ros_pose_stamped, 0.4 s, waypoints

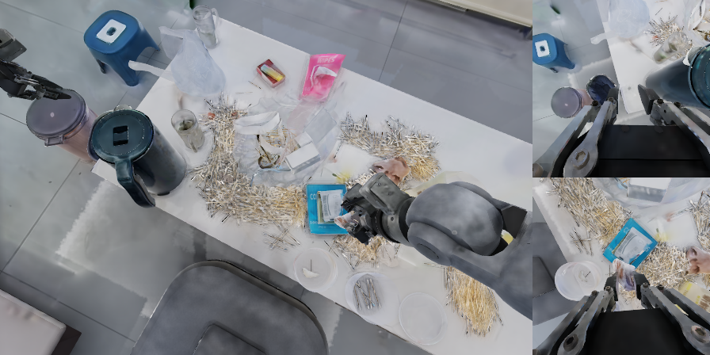R 379 -105 133, 7 17 -98, 96 -28 2, 27. L 328 609 250, 41 -12 -91, -27 -96 0, 33. Camera 213 32 753, 27 14 -95, 45 -89 0
right_pose: {position: {x: 0.3787, y: -0.1046, z: 0.1331}, orientation: {x: -0.796, y: -0.598, z: -0.077, w: 0.047}}
right_gripper: {position: 0.0272}
left_pose: {position: {x: 0.3284, y: 0.6088, z: 0.2495}, orientation: {x: 0.967, y: -0.134, z: 0.214, w: 0.030}}
left_gripper: {position: 0.0331}

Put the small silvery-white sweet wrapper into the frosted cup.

right_pose: {position: {x: 0.2480, y: -0.0874, z: 0.1289}, orientation: {x: -0.847, y: -0.526, z: -0.058, w: 0.040}}
right_gripper: {position: 0.0233}
left_pose: {position: {x: 0.3286, y: 0.6086, z: 0.2496}, orientation: {x: 0.967, y: -0.134, z: 0.214, w: 0.030}}
left_gripper: {position: 0.0323}
